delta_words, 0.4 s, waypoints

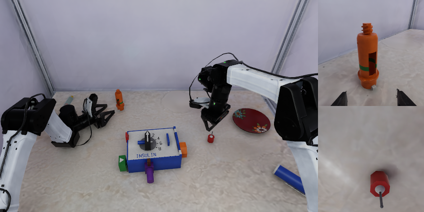R 202 575 568, -3 100 0, 69 2 73, 42. L -235 625 725, 74 1 67, 67 -2 -74, 57. Camera 665, 0 64 77, 100 0 0

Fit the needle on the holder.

R right 6 down 12 cw 1 tipright 2 open 1 L up 1 tipaway 1 open 1
